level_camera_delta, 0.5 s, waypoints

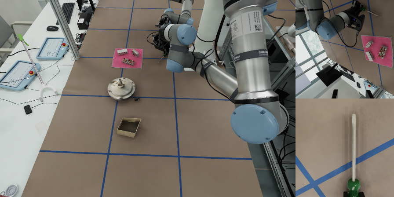R 147 981 1167, 11 98 17, -84 0 54, 23. L 40 569 854, -37 48 80, -33 73 -59, 50. Camera 1002, 0 81 58, 100 0 0

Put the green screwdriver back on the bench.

R500501500500500500527 L500500500500500500499
